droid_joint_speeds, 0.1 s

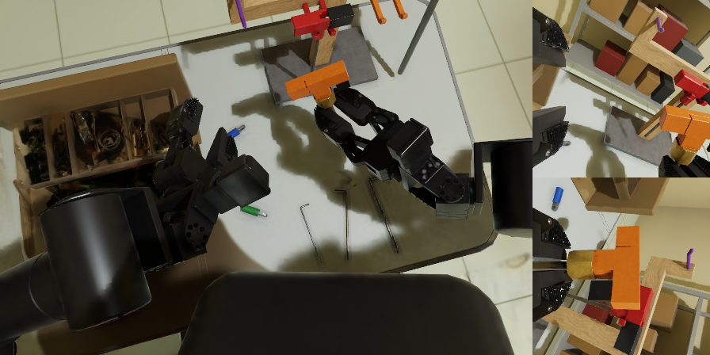R joints -78 -78 126 -136 -48 -9 -41, 404 -142 146, 84 44 -32, 52 -83 21, 12. L joints -37 42 -50 -152 57 87 44, 406 57 181, 80 -30 -52, -60 -46 -66, 46. Camera 156 24 780, 23 -5 -97, -23 -97 0

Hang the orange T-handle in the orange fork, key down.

[0.06, -0.11, 0.04, 0.16, 0.09, -0.32, 0.17, 1.00, -0.05, 0.06, 0.20, 0.09, 0.75, -0.07, 0.38, 0.44]
